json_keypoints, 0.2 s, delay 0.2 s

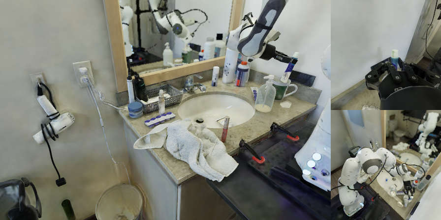R 364 -425 212, -61 -74 -29, -77 63 0, 30. Camera -99 622 503, 72 -46 -51, -54 -84 -1
{"arm": {"points": [436.3, -335.8, 246.3, 383.0, -440.7, 212.1, 344.3, -409.1, 212.1]}}

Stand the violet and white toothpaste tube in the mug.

{"arm": {"points": [436.3, -331.7, 194.5, 372.1, -427.3, 159.0, 356.5, -414.7, 159.0]}}
